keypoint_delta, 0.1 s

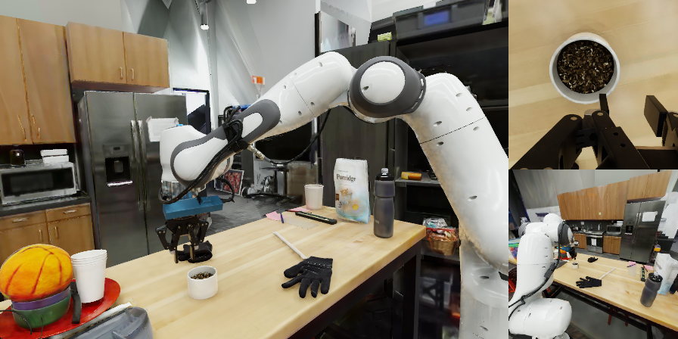R -198 328 739, -3 100 3, -88 -1 -47, 39. Camera 432, -1 14 99, 100 4 0

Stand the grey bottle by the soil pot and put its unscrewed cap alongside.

R576438528545499507467500480
